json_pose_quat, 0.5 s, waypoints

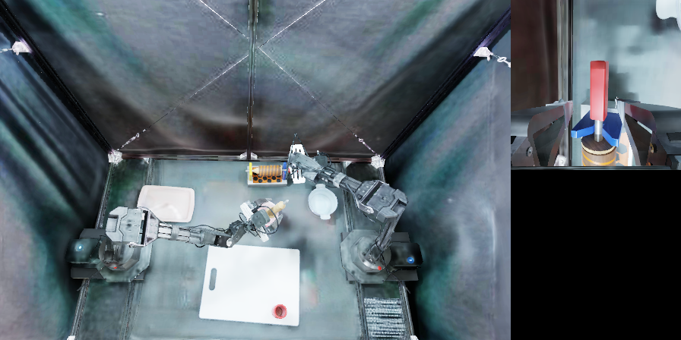R 343 -192 97, 31 -10 -95, -95 -5 -30, 41. L 139 -96 182, 58 -78 -24, 81 55 18, 61. Camera -215 12 1253, 43 -3 -90, 0 -100 4
{"right": {"position": [0.343, -0.192, 0.097], "rotation": [0.072, -0.709, 0.686, -0.146], "gripper": 0.041}, "left": {"position": [0.139, -0.096, 0.182], "rotation": [0.575, 0.418, 0.668, -0.221], "gripper": 0.061}}

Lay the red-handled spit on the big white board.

{"right": {"position": [0.346, -0.198, 0.075], "rotation": [0.066, -0.710, 0.686, -0.145], "gripper": 0.040}, "left": {"position": [0.157, -0.113, 0.169], "rotation": [0.572, 0.421, 0.672, -0.212]}}
